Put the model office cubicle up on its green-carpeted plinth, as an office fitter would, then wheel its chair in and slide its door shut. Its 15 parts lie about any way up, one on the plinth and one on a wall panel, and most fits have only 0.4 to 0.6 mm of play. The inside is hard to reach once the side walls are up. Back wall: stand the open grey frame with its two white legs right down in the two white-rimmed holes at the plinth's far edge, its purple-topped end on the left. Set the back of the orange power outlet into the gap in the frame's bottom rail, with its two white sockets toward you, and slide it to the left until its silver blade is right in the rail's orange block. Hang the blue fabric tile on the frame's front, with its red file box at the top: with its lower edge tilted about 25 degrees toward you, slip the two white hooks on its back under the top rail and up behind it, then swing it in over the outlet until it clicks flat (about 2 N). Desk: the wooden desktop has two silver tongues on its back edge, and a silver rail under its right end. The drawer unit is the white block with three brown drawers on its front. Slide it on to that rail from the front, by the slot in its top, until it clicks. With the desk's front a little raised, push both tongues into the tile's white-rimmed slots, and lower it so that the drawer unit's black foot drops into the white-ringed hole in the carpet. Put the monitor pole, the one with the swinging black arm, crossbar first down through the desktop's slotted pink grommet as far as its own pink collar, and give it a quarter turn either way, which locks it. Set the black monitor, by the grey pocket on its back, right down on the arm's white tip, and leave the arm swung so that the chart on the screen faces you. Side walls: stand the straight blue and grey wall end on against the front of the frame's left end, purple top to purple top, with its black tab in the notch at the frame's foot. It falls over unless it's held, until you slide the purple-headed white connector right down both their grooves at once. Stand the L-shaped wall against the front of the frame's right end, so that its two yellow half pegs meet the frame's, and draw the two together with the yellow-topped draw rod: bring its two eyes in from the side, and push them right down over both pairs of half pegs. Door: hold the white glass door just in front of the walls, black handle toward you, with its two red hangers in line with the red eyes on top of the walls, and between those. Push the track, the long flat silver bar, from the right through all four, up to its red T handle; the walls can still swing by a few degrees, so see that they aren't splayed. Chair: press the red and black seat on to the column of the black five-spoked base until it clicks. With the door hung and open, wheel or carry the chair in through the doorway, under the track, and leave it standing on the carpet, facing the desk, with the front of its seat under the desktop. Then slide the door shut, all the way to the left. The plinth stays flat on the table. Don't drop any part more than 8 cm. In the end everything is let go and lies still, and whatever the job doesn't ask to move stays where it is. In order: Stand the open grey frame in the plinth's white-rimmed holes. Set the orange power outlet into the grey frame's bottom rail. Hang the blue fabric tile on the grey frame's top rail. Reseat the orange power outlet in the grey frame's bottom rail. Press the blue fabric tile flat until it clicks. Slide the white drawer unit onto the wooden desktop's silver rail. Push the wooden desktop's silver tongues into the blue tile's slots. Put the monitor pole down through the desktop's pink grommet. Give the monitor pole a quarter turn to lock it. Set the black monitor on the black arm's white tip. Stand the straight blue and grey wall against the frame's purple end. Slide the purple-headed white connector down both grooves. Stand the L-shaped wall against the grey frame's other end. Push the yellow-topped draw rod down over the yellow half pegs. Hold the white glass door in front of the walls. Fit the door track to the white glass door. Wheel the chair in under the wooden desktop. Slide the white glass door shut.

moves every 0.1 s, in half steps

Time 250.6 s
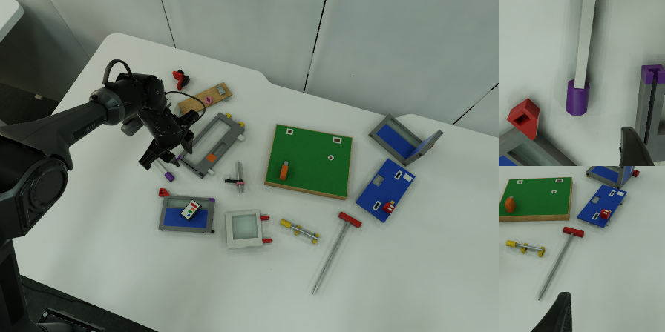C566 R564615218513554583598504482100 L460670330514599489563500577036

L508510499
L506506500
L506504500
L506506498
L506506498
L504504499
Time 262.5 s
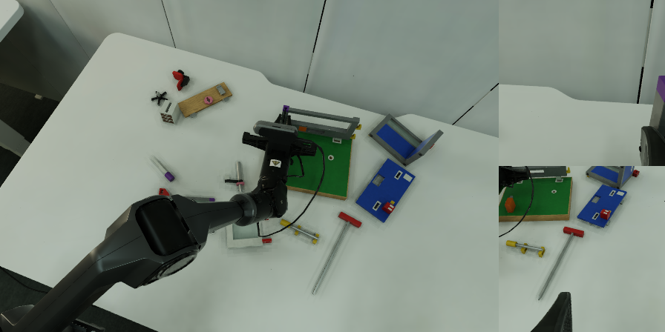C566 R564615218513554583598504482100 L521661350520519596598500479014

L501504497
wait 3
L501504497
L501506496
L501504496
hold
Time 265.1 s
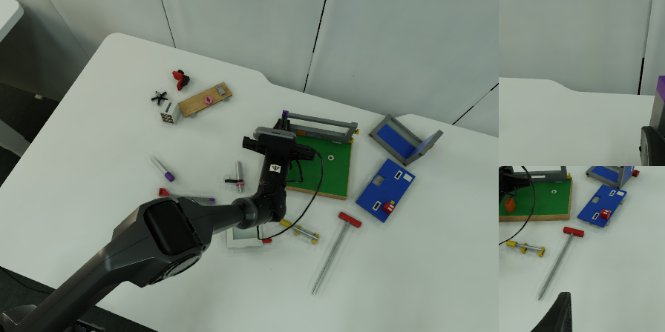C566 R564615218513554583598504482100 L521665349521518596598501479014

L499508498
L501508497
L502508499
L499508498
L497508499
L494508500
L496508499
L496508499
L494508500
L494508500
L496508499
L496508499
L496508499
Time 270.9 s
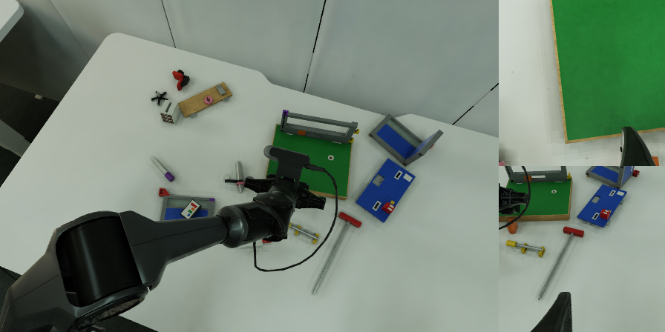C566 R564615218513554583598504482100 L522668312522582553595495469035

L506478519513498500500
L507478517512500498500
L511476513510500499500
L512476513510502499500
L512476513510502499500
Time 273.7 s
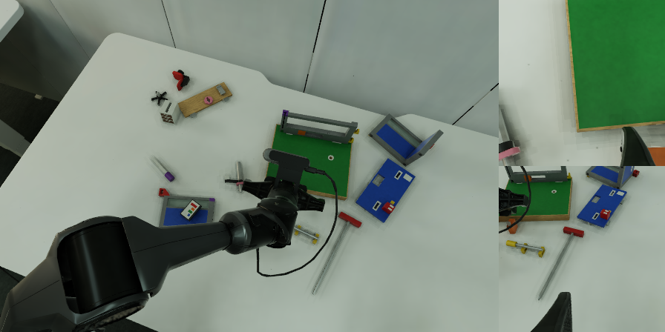C566 R564615218513554583598504482100 L521667310517582554596499471036

L492518469489504506500
L492516469489504506500
L493516471491502505500
L492516473491502505500
L492516473491502505500
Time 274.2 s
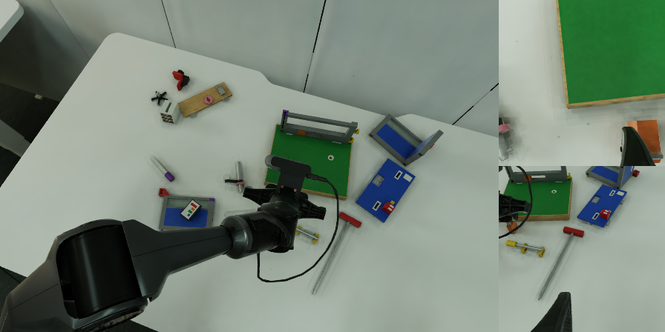C566 R564615218513554583598504482100 L521669305517585550595499470036

L490516476491502505500
L490512482493502504500
L489510487495502504500
L491510490
L491510492
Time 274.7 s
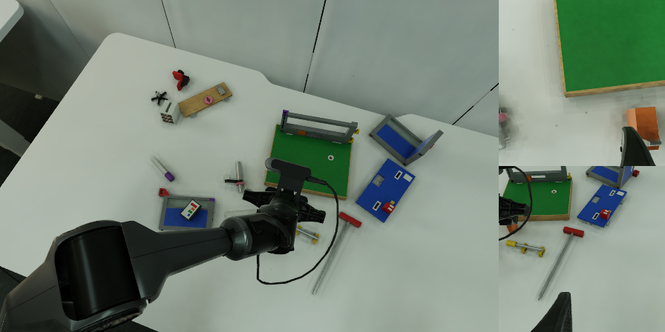C566 R564615218513554583598504482100 L521669304516586548595499469036

L491510492
L491510492
L494508494
L497504497
hold
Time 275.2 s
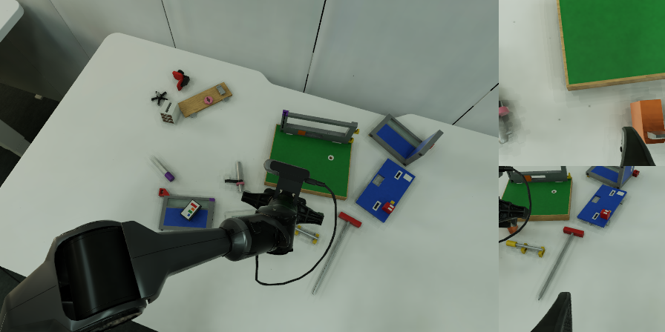C566 R564615218513554583598504482100 L520671303516587546595500468036

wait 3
L502508506
L501516510
L503524516
L504530518
L504528520
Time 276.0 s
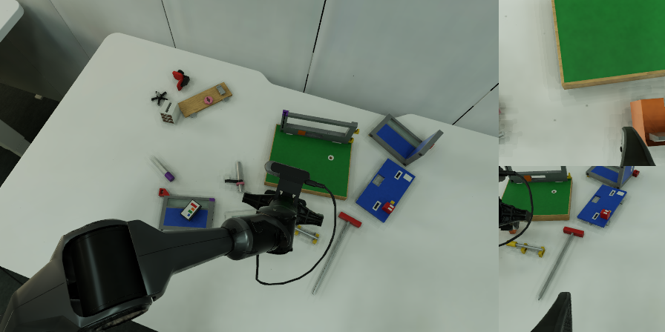C566 R564615218513554583598504482100 L521674303516588545595499468036

L504518518
L505516517
L505516517
L506518519
L506520519
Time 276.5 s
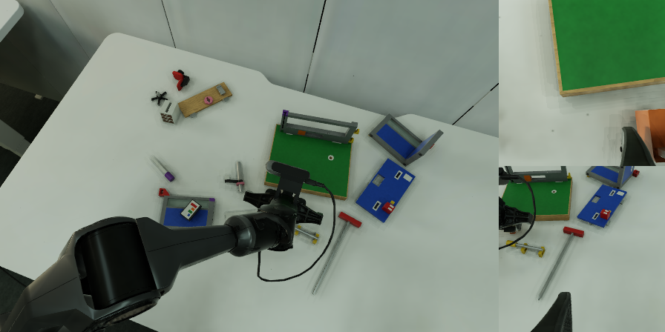C566 R564615218513554583598504482100 L521676304516588545595500467036

L505516517
L502510514
L502506512
L502504512
L502504512
L502504512
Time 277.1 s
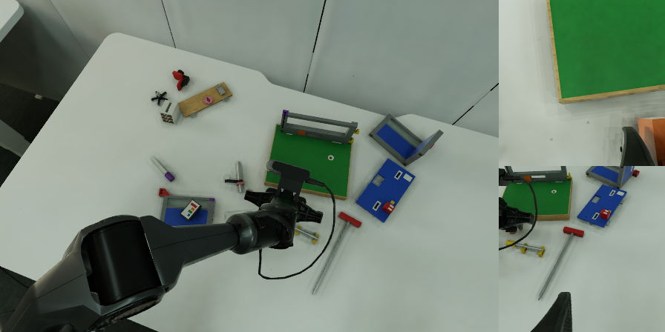C566 R564615218513554583598504482100 L522678306516588546595500467036

L501504508
L501504504
hold
hold
hold
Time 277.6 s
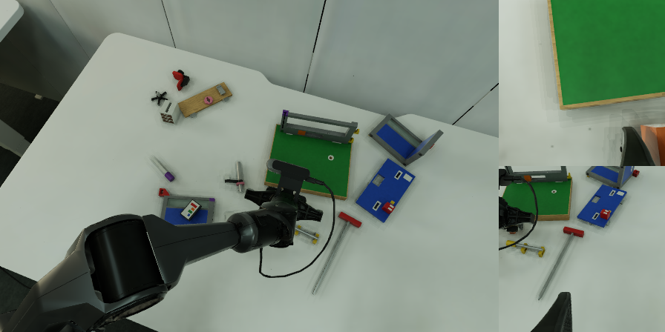C566 R564615218513554583598504482100 L522678306516587546595500468036

hold
L500500500501500502464
L500500500501500502464
L498500501499500503479
L496500501499500503487
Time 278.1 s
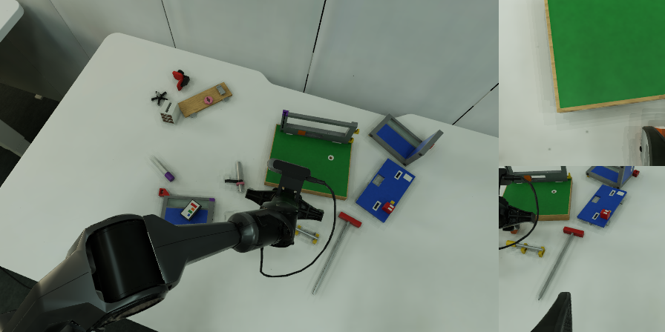C566 R564615218513554583598504482100 L522678307516587546595500468013

L497500499498500501487
L497500499500500500487
hold
hold
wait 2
R514482519506498486460 L497484499
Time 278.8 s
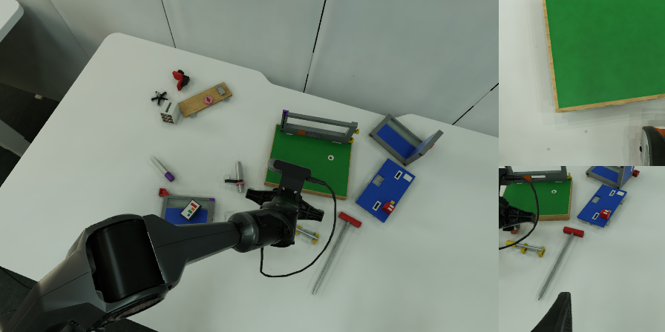C566 R565615218513553584598504482092 L522678306516587546594500467013

R529466537512494471460 L497468499500498500490
R537452551515492460465 L497458497497494499490
R536446556517490455485 L492454496495490497490
R530446555517488455495 L488460489489484493490
R524446555517486455500 L485462486484478490490
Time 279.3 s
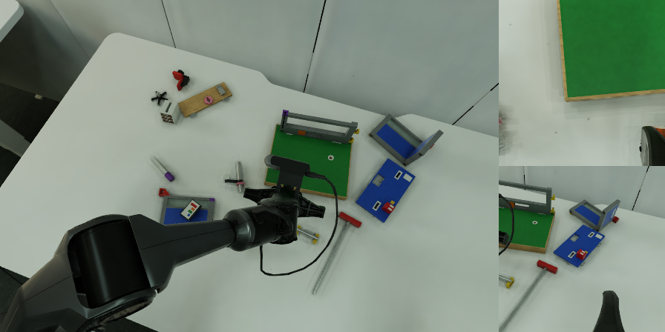C566 R571606228520540589597481487050 L521672305515589544596497473014

R518448555515486453500 L479464479479472488490
R511448555515486453500 L471464474475466487490
R504450553515484453500 L470464465470464486490
R499450551517484455500 L471462461470462484490
R492452549517482455500 L476462457467462483490
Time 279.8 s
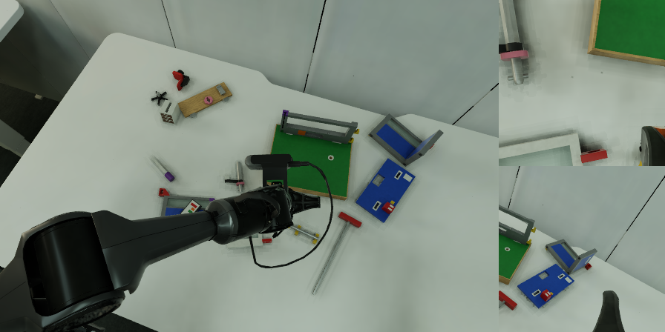C566 R573595238520524595588454493050 L516664300515594531599485498014

R484454549518482457500 L479460454467462483490
R477456547516480457500 L482458451467464483490
R473458546516480457500 L484456449465464482490
R466462544516478457500 L487454447465466482490
R461466542516478457500 L491454446465466482490
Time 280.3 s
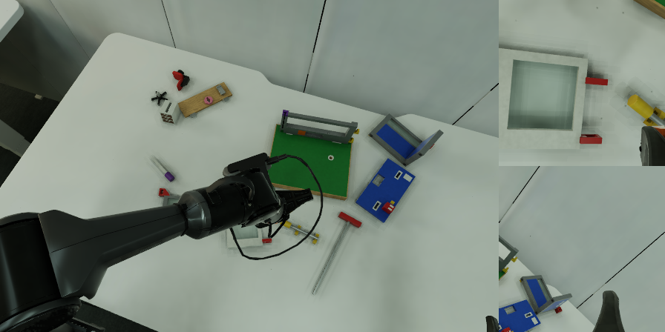C566 R569587248511508599572431498050 L513656292521597514594476526014

R456478539516476457500 L495450443464468480490
R453488538514476458500 L496448440462468480490
R448500535512476458500 L500444439462470479490
R445506532512474458500 L502440439462470479490
R439512526513472460500 L504436440462472479490
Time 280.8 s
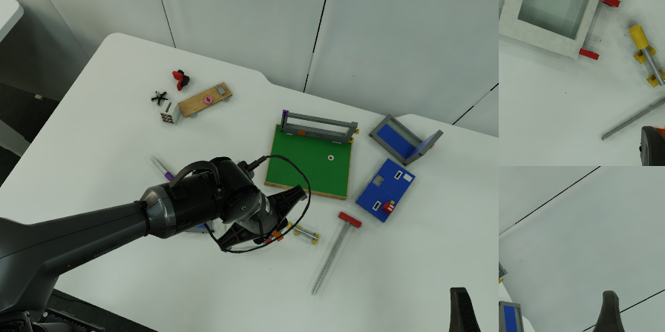C566 R560585255496499600550413501050 L512645281533594496581473551014

R436516522513470460500 L506432439459474477490
R430520516511468463500 L506428439459476477490
R426522513512466465500 L508426439459476477490
R426524505513466467500 L508422441459478475490
R424526499511464469500 L509420443459480475490
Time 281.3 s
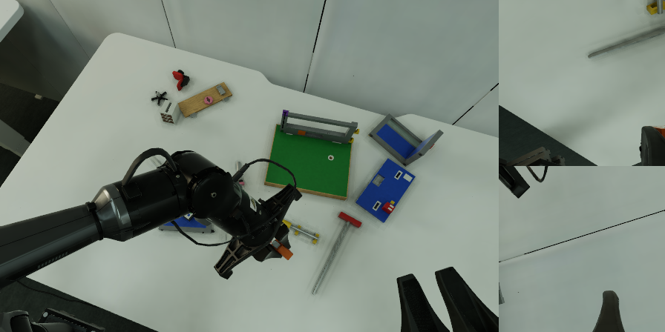C566 R546590258474495596526403502050 L513631270550584480567477571014

R444518497508474479500 L508442458471486482490
R445520492509474481500 L506440458471488482490
R440524490509472481500 L505432456469486481490
R449522491508476485500 L505440463474488483490
R447522485508474485500 L506436465473490481490
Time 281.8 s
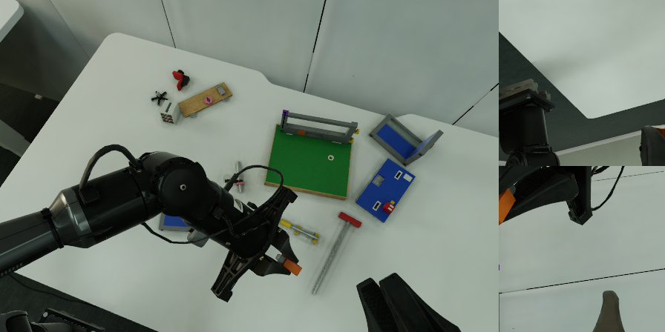C566 R535594257456494590512401500050 L514619263562573471557484580014

R448524481508472487500 L504436465473490481490
R449524478508472487500 L504436465471492482490
R466516486506482492500 L502454474479494488490
R472512486504486492500 L502460479484496488490
R475512489503486495500 L500462481484496490490
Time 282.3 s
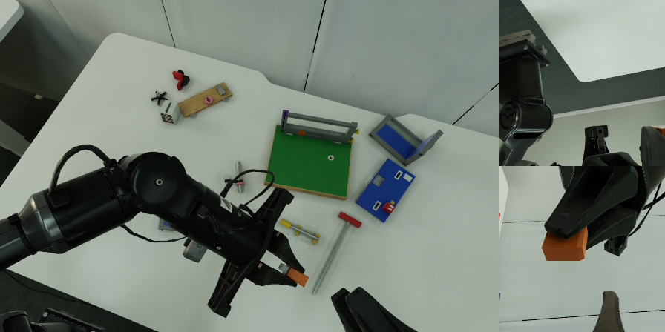C566 R528597254444494583505400496050 L515611259570563466552489585014

R475514487503486495500 L500462481484496488490
R477512486503486495500 L498464482486498490490
R482510489501490497500 L499470484489498491490
R482510491501490497500 L500472485489498493490
R485510492501492497500 L500474485489498493490
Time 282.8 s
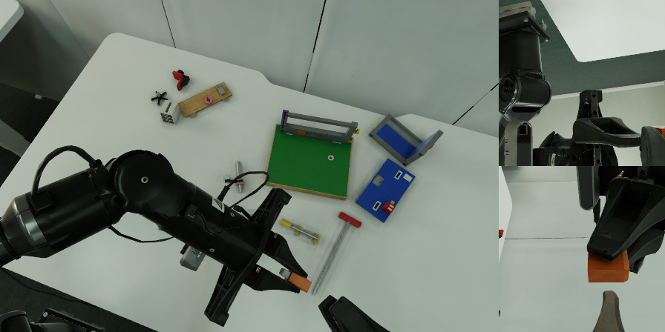C566 R524598251437494578503400495050 L515605257574556463549492587014

R485510492501490497500 L500474485489498493490
R484510490501490497500 L500474485489498493490
R487506493499494498500 L499480490492500494490
R495506497 L499486492494500495490
R498504501 L498490492
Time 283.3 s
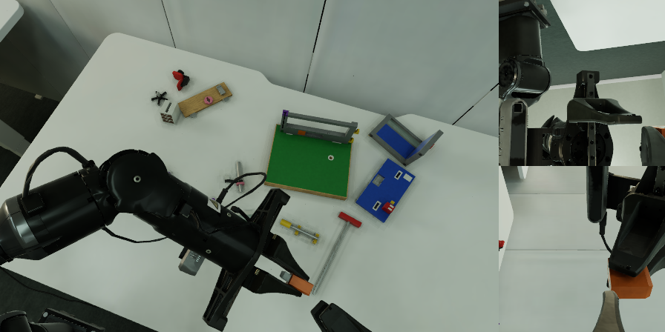C566 R521599250434494575501400494050 L515603256576553462548494588014

R501504502 L500492494
R501504502 L500492494
R501504502 L500492494
R501504502 L498492494
L499494496
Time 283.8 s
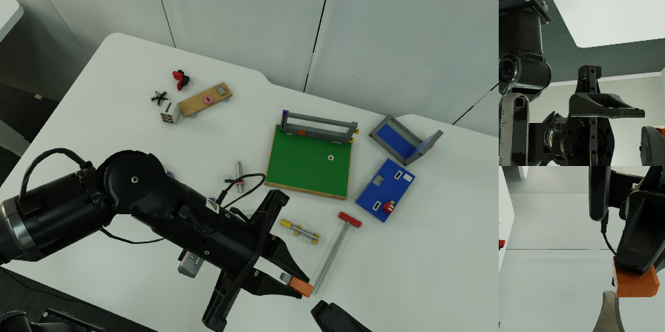C566 R521599250434495575501400494050 L515602255576552461548495588014

hold
hold
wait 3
R498504501497500503500
R495506504491500505500
R491504511493500504500
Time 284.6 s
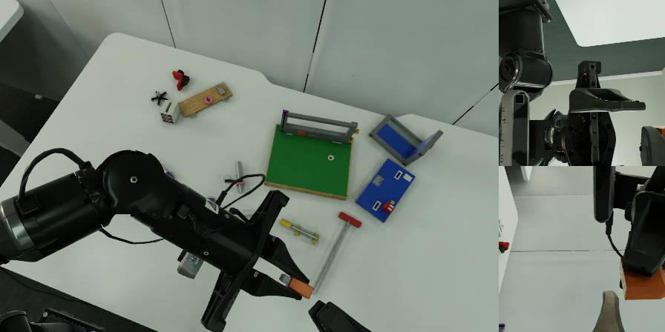C566 R521601250433496575502400497050 L515602255576552461548495588014

R490502516495500504500
R489496518
R493488513
R493486513
R492486515
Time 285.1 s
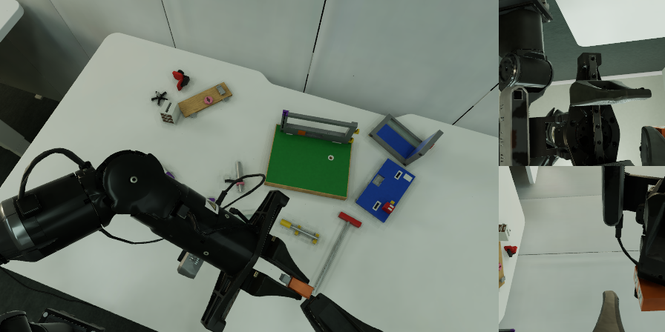C566 R518602252433498574503400500050 L515602255576552461548495588014

R491488518
R490486516
R495486512
R498486507
R500488506
